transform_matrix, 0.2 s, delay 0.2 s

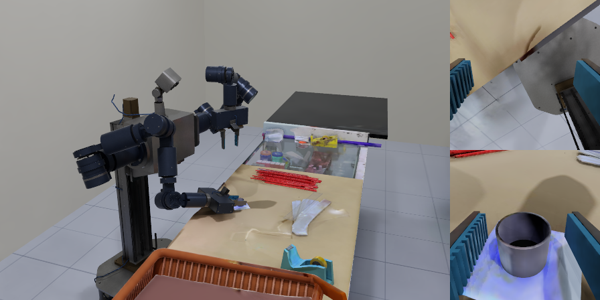R 521 -43 27, 40 88 -26, 91 -41 0, 48. L 388 92 203, 0 0 -100, -41 -91 0, 60. Base. Head 24 43. Camera 1297 -1351 799, -51 79 -34, 84 54 0
right matrix: 0.110 0.910 0.400 0.521 0.241 -0.414 0.878 -0.043 0.964 -0.001 -0.265 0.027; gripper: 0.048
left matrix: 0.910 -0.414 0.004 0.388 -0.414 -0.910 0.000 0.092 0.003 -0.002 -1.000 0.203; gripper: 0.060
base: 0.000 0.000 0.000
head: 0.420 0.748

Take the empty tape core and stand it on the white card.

right matrix: 0.106 0.913 0.393 0.501 0.250 -0.407 0.878 -0.080 0.962 0.005 -0.271 0.084; gripper: 0.060
left matrix: 0.911 -0.413 0.004 0.388 -0.413 -0.911 -0.001 0.092 0.005 -0.001 -1.000 0.203
base: 0.000 0.000 0.001
head: 0.419 0.748
